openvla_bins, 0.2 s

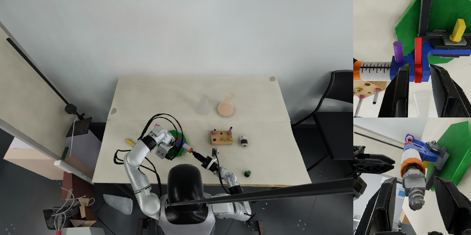R 96 192 1003, -79 -52 34, 23 27 94, 39. L -19 142 994, 16 28 95, -80 -53 29, 21. Camera 1053, -3 -53 -85

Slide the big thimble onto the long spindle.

128 128 128 128 128 128 121 128 128 128 128 128 128 69
